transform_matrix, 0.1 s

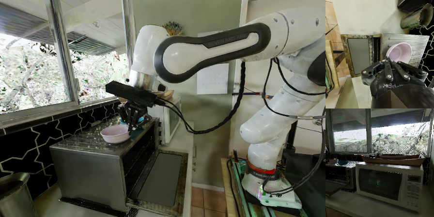R 511 318 297, 32 4 -95, 94 12 32, 3. Camera 239 663 476, 37 -90 -23, -93 -37 -4
matrix: -0.124 0.940 0.319 0.511 0.992 0.116 0.043 0.318 0.003 0.322 -0.947 0.297; gripper: 0.003

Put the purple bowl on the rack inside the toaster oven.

matrix: -0.121 0.936 0.331 0.464 0.993 0.114 0.039 0.304 -0.001 0.333 -0.943 0.319; gripper: 0.000
